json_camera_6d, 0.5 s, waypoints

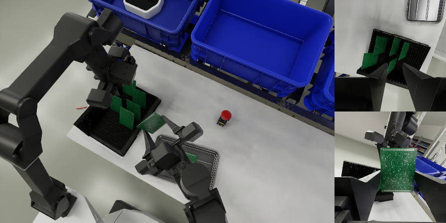R -32 40 566, -52 -76 39, 77 -62 -18, 57. L -149 -69 657, 17 42 89, -26 89 -37, 27. Camera 770, 1 -39 -92
{"right": {"position": [-0.032, 0.040, 0.566], "rotation": [-0.378, -0.205, -0.903, 0.767, -0.615, -0.181], "gripper": 0.057}, "left": {"position": [-0.149, -0.069, 0.657], "rotation": [0.952, 0.166, -0.257, -0.256, 0.891, -0.374], "gripper": 0.027}}

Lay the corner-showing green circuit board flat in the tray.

{"right": {"position": [-0.031, 0.039, 0.566], "rotation": [-0.378, -0.206, -0.902, 0.766, -0.616, -0.181], "gripper": 0.051}, "left": {"position": [-0.190, -0.072, 0.719], "rotation": [0.839, 0.450, -0.305, -0.542, 0.738, -0.402], "gripper": 0.028}}
